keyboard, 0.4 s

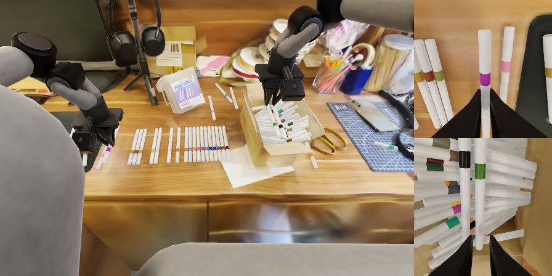R 169 322 454, -1 100 0, -100 -1 -6, 17. L -263 403 381, 0 100 -1, -100 -1 -3, 8. Base. Camera 441, 0 71 70, 100 0 0

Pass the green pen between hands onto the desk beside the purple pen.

R> d1 f5 w1 e1 x1 L> a1 f8 x8
